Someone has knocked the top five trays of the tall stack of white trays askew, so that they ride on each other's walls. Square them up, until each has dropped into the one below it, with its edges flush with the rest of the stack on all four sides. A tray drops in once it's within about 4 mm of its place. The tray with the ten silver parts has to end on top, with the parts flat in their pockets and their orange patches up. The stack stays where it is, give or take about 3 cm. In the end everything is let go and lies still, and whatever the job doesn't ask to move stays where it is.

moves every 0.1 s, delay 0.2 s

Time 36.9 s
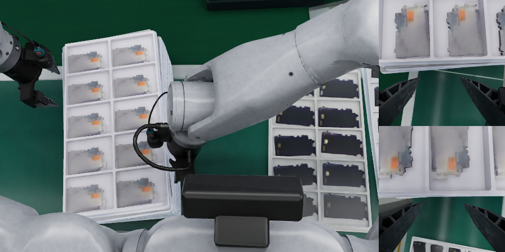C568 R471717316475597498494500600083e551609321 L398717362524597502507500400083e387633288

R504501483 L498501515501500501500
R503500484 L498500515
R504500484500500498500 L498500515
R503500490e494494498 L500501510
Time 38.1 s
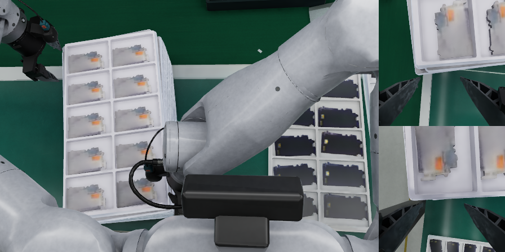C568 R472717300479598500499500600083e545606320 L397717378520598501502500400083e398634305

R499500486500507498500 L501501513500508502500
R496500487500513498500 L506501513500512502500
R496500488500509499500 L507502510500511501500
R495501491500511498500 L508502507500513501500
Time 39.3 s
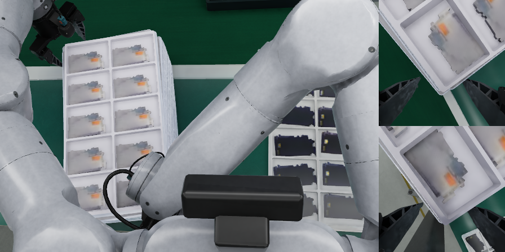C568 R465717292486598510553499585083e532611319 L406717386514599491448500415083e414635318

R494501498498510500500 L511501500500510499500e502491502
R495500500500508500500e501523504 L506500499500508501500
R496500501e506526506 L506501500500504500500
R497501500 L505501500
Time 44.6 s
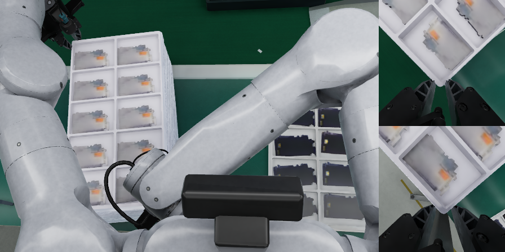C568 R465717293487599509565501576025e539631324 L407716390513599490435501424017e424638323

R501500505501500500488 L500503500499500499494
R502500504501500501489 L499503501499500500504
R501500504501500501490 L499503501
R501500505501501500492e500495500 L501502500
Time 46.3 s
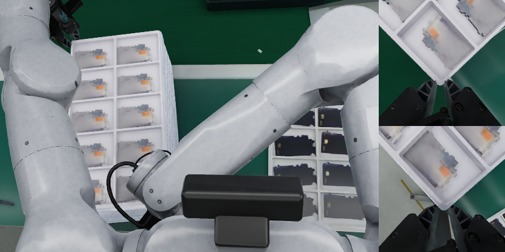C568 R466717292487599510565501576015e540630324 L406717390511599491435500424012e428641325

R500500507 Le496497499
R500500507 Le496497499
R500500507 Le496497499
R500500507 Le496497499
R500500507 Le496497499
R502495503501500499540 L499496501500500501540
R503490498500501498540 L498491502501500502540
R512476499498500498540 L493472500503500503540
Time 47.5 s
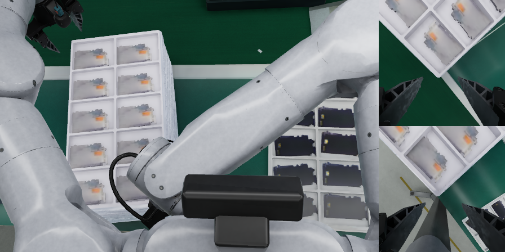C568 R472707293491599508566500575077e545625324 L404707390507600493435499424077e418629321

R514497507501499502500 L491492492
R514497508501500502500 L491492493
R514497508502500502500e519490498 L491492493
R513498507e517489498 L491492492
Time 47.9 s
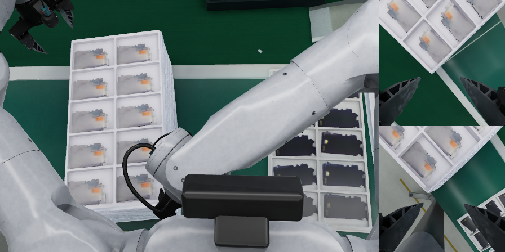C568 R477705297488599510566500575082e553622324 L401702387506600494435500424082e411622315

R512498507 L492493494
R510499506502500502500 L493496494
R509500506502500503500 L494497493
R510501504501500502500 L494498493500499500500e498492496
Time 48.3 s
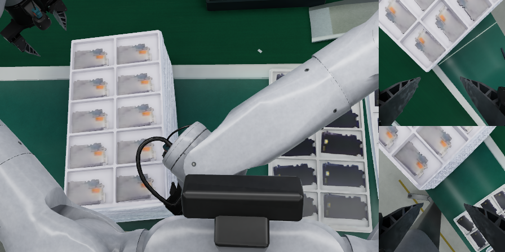C568 R481704299485598513566500575082e560619323 L399700384506600494435500424082e407619312

R509500505501499501500 L495498494e500492498
R508500504501499501500 L493497494
R507500504501500502500 L496497496500500500500
R507501503 L495498496
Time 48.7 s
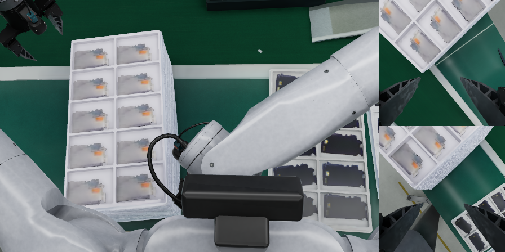C568 R484704301482597515566500575082e565619322 L397700381506600494435500424082e406617310

R507501502501500501500 L496499496
R506501502 L496499496
R505501501501499501500 L496498497
R504500502 L496498498
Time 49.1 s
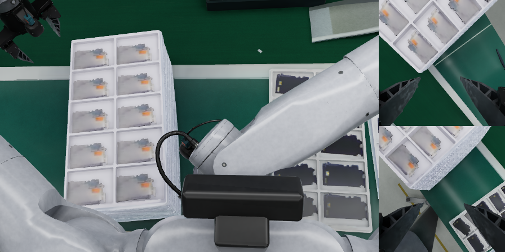C568 R486704303480597517566500575082e569620321 L396699379507600494435499424082e404616309

R505500501 L496499498
R505501501 L497499497500500500500
R504501501501499501500 L497498497
R504501501 L496498498e502495500
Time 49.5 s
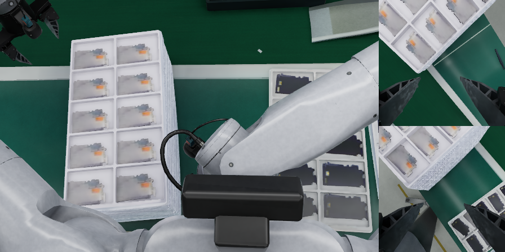C568 R488704304479596518566500575082e572620320 L395699378507600494435500424082e404616308

R505501500 L496499498e502495500
R505500501500500500500 L496498498
R504500501501500501500 L498498498
R504501501 L497499497500499500500
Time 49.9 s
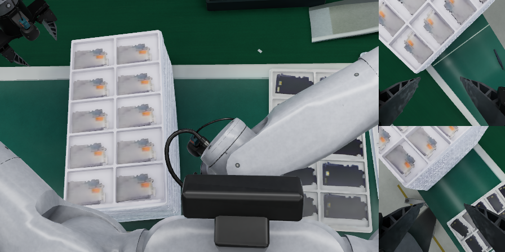C568 R489704305478596519566500575082e574620320 L395699377507600493435500424082e403614307

R504501500 L496499498
R504501500 L496499498
R503501500 L497499499
R502501499 L498499500
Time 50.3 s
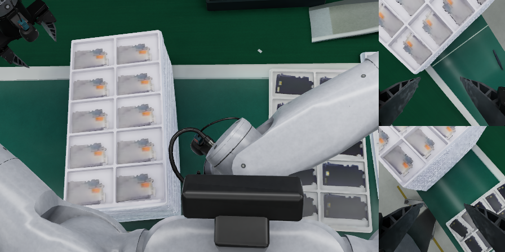C568 R490704306477595520567500575082e576620319 L394699376507600493435499424082e403614307

L498499500
L498499500
hold
hold
hold
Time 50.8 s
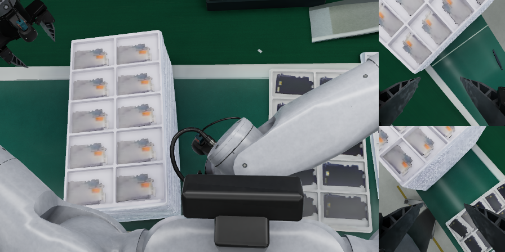C568 R490704306477595520566500575082e576620319 L394698376507600493435499424082e403614306

hold
hold
hold
hold
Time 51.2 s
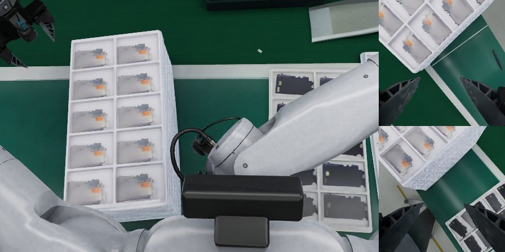C568 R491704305477595520566500575082e576620319 L394698376507600493435499424082e403614306

hold
hold
hold
hold
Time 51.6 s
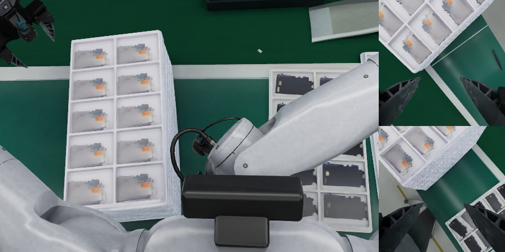C568 R491704305477595520566500575082e576620319 L394698376507600493435500424082e403614306

hold
hold
hold
hold
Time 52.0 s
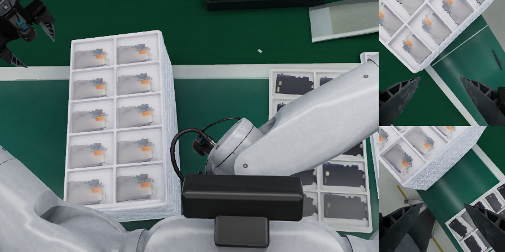C568 R491704305477595520566500575082e576620319 L394698376507600493435500424082e403614306

done
